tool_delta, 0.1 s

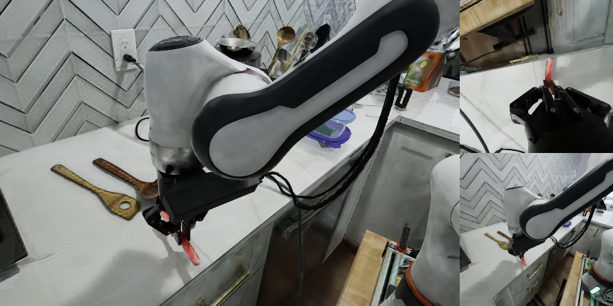R -58 424 378, 1 100 1, -83 1 -56, 14. Camera 471, 4 53 85, 100 -7 0

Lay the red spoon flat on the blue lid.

R481418449499500492486
